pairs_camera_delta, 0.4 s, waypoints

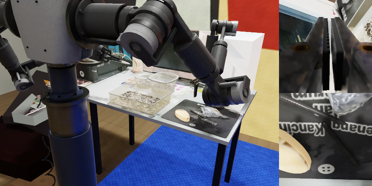R 306 28 1083, -4 93 37, 83 24 -51, 74. L -112 -180 1241, 92 34 -21, -33 94 8, 2. Camera 539, 0 -92 -39

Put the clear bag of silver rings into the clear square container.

R: position x=-3 y=+0 z=+1 rotation rx=-0.1 ry=+0.0 rz=+0.1 | L: position x=+116 y=+4 z=+75 rotation rx=-1.0 ry=-10.2 rz=+6.3 grip=-2
